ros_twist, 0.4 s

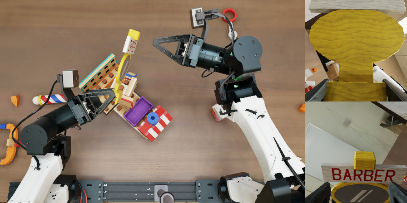R 332 -23 372, 25 97 8, 47 -5 -88, 64. L 233 90 309, 39 -89 23, -44 4 90, 56. Camera 32 -2 896, 29 -1 -96, 0 -100 1

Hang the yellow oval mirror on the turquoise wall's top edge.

right_twist: {linear: {x: 0.007, y: 0.024, z: 0.000}, angular: {x: 0.01, y: 0.00, z: -0.01}}
right_gripper: {position: 0.065}
left_twist: {linear: {x: 0.000, y: 0.002, z: 0.001}, angular: {x: 0.00, y: 0.00, z: 0.00}}
left_gripper: {position: 0.040}
